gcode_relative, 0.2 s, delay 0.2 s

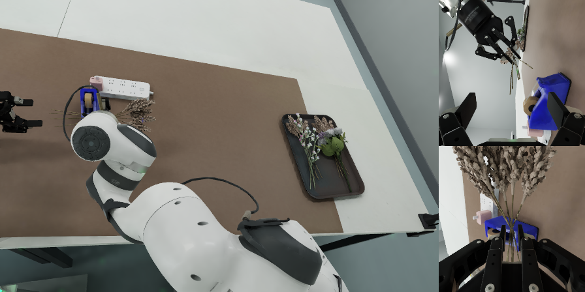R 476 112 122, 69 5 -72, -71 -10 -69, 21. L 464 298 126, 14 -99 0, -6 -1 -100, 88. Camera -36 -5 851, 49 -27 -82, -8 -96 27

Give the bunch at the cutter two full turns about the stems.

T1 G91 G1 X0.6 Y0.3 Z0.9 A-0.5 B5.5 C-0.2 S0.0
T2 G91 G1 X-0.4 Y-0.1 Z-0.3 A2.9 B-22.4 C-0.8 S88.0
